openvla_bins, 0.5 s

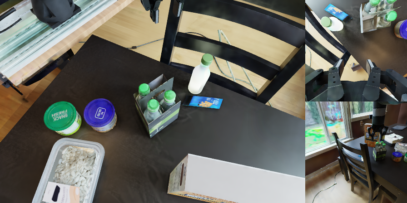R 31 -204 445, -1 43 90, -91 37 -19, 45. Camera 576, 1 -44 -90

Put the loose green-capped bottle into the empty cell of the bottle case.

180 164 148 127 115 104 135
